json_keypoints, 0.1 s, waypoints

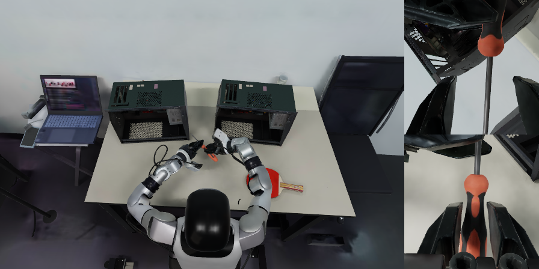R 381 13 144, 15 84 -53, 95 -27 -17, 19. L 394 51 174, 81 -55 -18, 26 62 -74, 45. Camera -165 13 1047, 57 2 -82, 6 -100 1
{"right": {"points": [363.3, -87.8, 207.4, 362.6, 17.9, 147.4, 399.9, 7.1, 140.8]}, "left": {"points": [296.8, 117.9, 196.6, 402.6, 71.7, 150.4, 385.7, 31.0, 198.4]}}

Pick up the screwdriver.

{"right": {"points": [363.8, -87.7, 207.8, 372.1, 15.4, 146.2, 391.1, 9.9, 142.8]}, "left": {"points": [296.6, 118.8, 198.9, 403.9, 73.5, 155.2, 386.3, 32.7, 202.8]}}
